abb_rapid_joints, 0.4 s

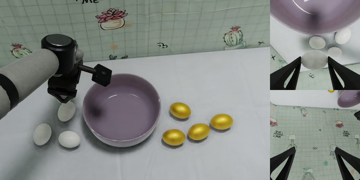R joints 50 71 127 -142 6 -67 -67, 279 -248 400, 80 3 -60, -1 100 3, 89. L joints -69 26 -79 -71 -10 22 -70, 518 166 109, 0 17 -99, -96 27 5, 59. Camera 23 81 848, 53 -10 -84, -19 -98 0
T_ROB_R: MoveAbsJ [50.5,70.6,127.1,-141.9,6.1,-67.0,-66.9], vmax, fine, tool0;
T_ROB_R: g_MoveTo 89.0;
T_ROB_L: MoveAbsJ [-69.1,25.9,-79.2,-70.6,-10.4,22.2,-69.8], vmax, fine, tool0;
T_ROB_L: g_MoveTo 59.0;

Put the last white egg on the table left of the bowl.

T_ROB_R: g_MoveTo 88.9;
T_ROB_L: MoveAbsJ [-61.6,27.5,-74.4,-56.6,-14.0,9.0,-62.4], vmax, fine, tool0;
T_ROB_L: g_MoveTo 48.0;
